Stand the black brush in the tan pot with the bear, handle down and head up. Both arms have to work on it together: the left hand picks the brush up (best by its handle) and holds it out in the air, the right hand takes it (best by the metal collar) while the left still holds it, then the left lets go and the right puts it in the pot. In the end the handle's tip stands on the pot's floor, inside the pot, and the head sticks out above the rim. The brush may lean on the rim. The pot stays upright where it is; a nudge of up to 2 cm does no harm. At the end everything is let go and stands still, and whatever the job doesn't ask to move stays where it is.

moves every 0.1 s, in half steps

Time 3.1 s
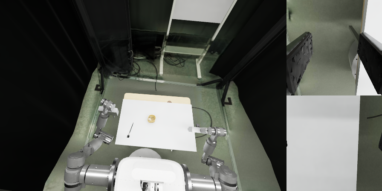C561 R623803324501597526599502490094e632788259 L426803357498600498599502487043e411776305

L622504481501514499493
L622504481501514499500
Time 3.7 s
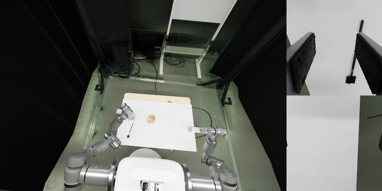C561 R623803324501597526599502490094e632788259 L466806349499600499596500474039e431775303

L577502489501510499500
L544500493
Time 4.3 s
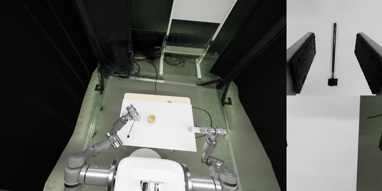C561 R623803324501597526599502490094e632788259 L475806348500600499596500471039e434773304

L496498504
hold
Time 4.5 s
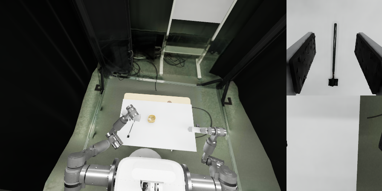C561 R623803324501597526599502490094e632788259 L475806348500600500596500471039e434773304

hold
hold
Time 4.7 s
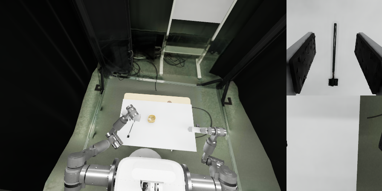C561 R623803324501597526599502490094e632788259 L475806348500600500596500470039e434773304

hold
L496520486500502500485
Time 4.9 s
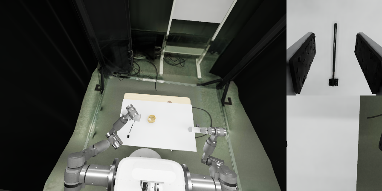C561 R623803324501597526599502490094e632788259 L475806348500600500596500470039e434773304

L492542474501504501485
L488568465500504500495
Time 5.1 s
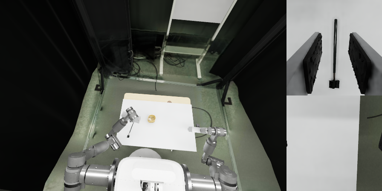C561 R623803324501597526599502490094e632788259 L474812345500600500595500469026e430777301

L487584464e441538463
L489578474e444528476
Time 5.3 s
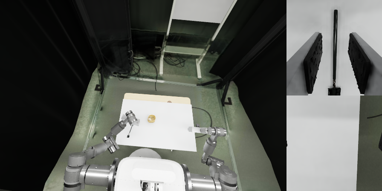C561 R623803324501597526599502490094e632788259 L473821341500600500595500469026e425781297

L492566485500502503500
L497544492
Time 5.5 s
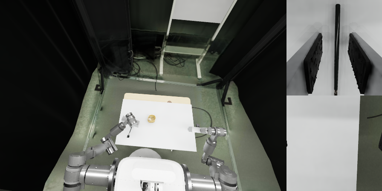C561 R623803324501597526599502490094e632788259 L473827340500600500595500468026e422783295

L498526496
L499512499
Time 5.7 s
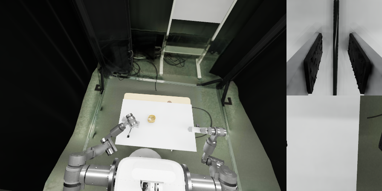C561 R623803324501597526599502490094e632788259 L473829340500600500595500468026e421783294

Le489498503
Le490498505
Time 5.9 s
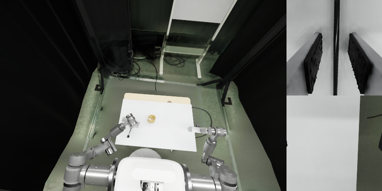C561 R623803324501597526599502490094e632788259 L472829339500600500595501468026e420783294

hold
hold
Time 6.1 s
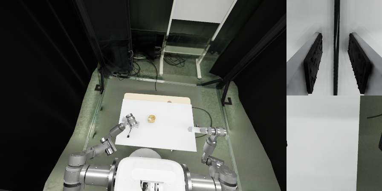C561 R623803324501597526599502490094e632788259 L473829339500600500595500468026e420783294

hold
L500502500
L500504500
L500504500
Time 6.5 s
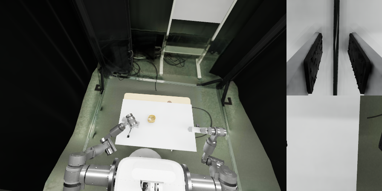C561 R623803324501597526599502490094e632788259 L473829339500600500595500468026e420783294

L500500500
L500500500
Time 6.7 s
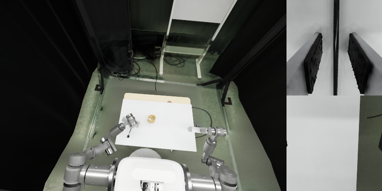C561 R623803324501597526599502490094e632788259 L473829339500600500595500468026e420783294

hold
hold
R500500500500500500460 L500500500500500500475
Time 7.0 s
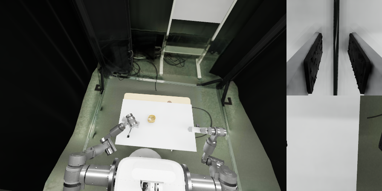C561 R623803324501597526599502490084e632788259 L473829340500600500595500468016e420783294

R500500500500500500460 L500500500500500500475
R500500500500500500475 L500500500500500500494
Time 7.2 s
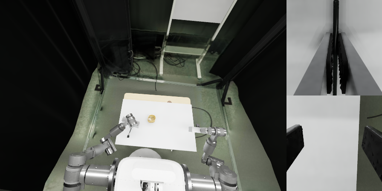C561 R623803324501597526599502490059e632788259 L473829340500600501595500468004e420783294

R500500500500500500491
hold
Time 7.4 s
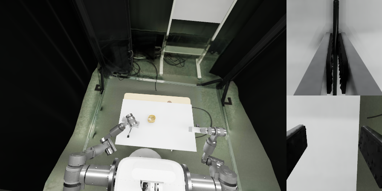C561 R623803324501597526599502490051e632788259 L473829340500600501595500468004e420783294

hold
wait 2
R486488506503496500500 L501476501496496502497
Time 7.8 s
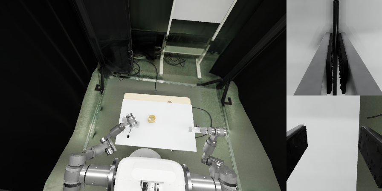C561 R623803324501597526599502490051e632787259 L472829339499600500595501468004e421783295

R472476516506492503500 L501452501493492502497
R453462525510484504500 L509440505479474505497
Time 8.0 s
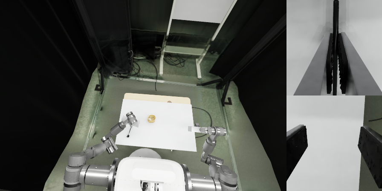C561 R619800326499596529600503494051e630787262 L472824339497600494597501474004e425780298

R438450530514480505500 L514438505464458508497
R434448532513480506500 L523436510460454502497e553432567
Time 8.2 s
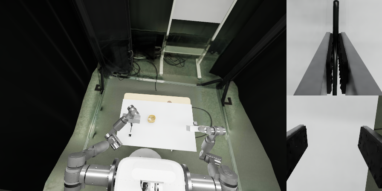C561 R613794330494594533600505502051e628785267 L474817340498598479600501491004e432774304

R432448530513480506500e490482544 L527438511460454499497e533430568
R429448531516478506500e492482539 L529440515460454496497
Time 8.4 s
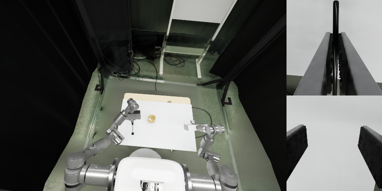C561 R605789333489592537599508510051e626784271 L476811341503593464600501510004e435767311

R431452529514478505500 L533444517460454494497
R428454526514478505500 L538448518461456489497e500440551
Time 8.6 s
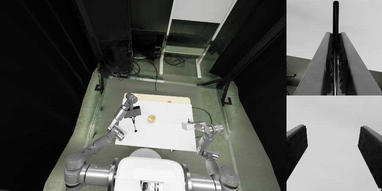C561 R597784336484590541598509519051e624782275 L481805343513587452596501527004e438760315

R425454527516476506500 L543450518464454486497e485448546
R423456525516478506500 L542456522464454483497
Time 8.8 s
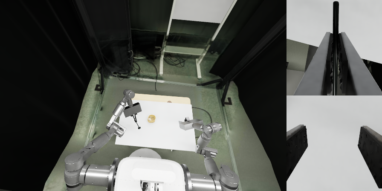C561 R591780338480587544596509526051e621781278 L484801344523580445592501540004e437756319

R422458524516478506500e483486525 L546460520465454479497
R422460521516476506500e486488522 L551462521468454476497
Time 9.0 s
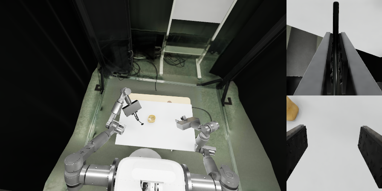C561 R582775341473584547593510535051e618780280 L489797346539570440583501555004e437753321

R422462521516476506500 L554466521469454475497e476512497
R420464520516476506500 L554470521472454472497e473536479
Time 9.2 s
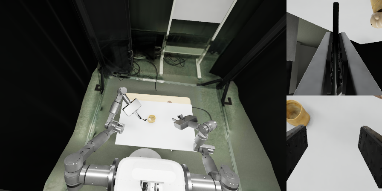C561 R574771343467580550590509544051e616779282 L495793349555559441572501569004e434754321

R417466517516476506500 L552476520474454469497
R416468516516476506500 L558482517477454466497
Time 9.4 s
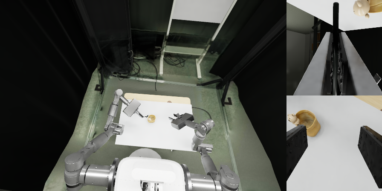C561 R563767345459575552584508554051e611779283 L502790352575542450555501584004e434761315

R416472513516476506500 L556486515481454464497
R414476512516476506500 L560488511482452463497e514580407
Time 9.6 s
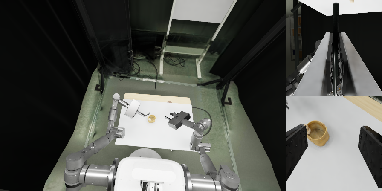C561 R554763347453571552578506562051e608779284 L509788354589528463539500592004e436769306

R413476510516476506500 L561490510484452461497e516578396
R415480507516478506500 L557498506490458464497
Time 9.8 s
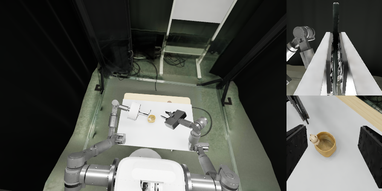C561 R544761348447566552572503569051e605779283 L515787355597513478522500598004e439776295

R421484504516480506500 L555502504494460465497
R445490501510484504500 L550504499496478480497e518530438
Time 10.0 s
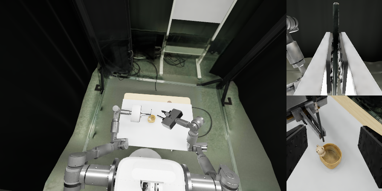C561 R538759349443563552568501574051e603779283 L520787356599503489511500599004e443779287

R466494502506490503500 L545506495497496494497e489516482
R483496501 L524502500
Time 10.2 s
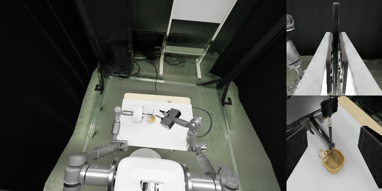C561 R534758349440561551565499576051e602779282 L525787355600500491509501600004e442781285

R496500499 L506500500
hold
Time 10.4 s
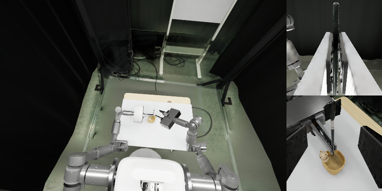C561 R534758349440561551565500576051e602780282 L526787355600500491509501600004e442781285

hold
hold
R486514512503500506486
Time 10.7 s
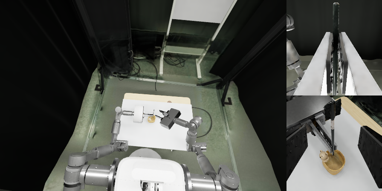C561 R533759350439560552564500577046e601780281 L526787355600500491509501600004e442781285

R471530523509500511486
R463544529512500514495
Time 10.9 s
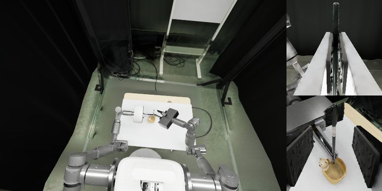C561 R529762352436554554564499577038e601784275 L526787355600500491509501600004e442781285

R458550532512500516500
R470540521508500512500
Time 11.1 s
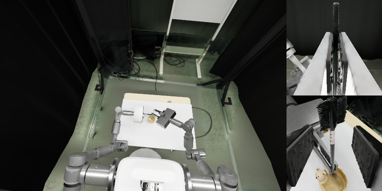C561 R525768356433549556564500577038e601788267 L526787355600500491509501600004e442781285

R482524511505502507500
R492510506
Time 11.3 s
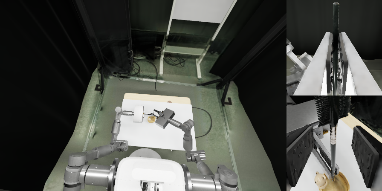C561 R524769357433546558565499576038e601789264 L526787355600500491509501600004e442781285

hold
hold
